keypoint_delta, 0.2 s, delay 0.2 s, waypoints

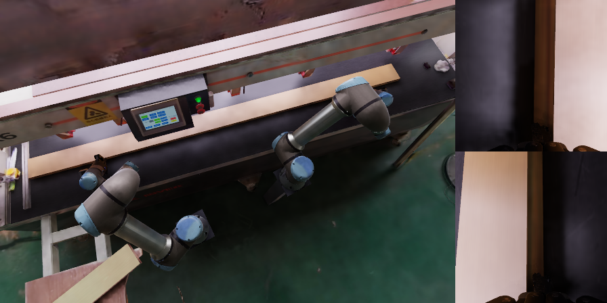R 854 1381 891, 8 75 65, 22 63 -75, 0. L -719 1381 427, -23 77 60, -22 -64 74, 0. Camera 1387, 0 94 33, 100 0 0

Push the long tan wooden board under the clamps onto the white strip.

R478505571496486514497494509 L480507567494479519495489515
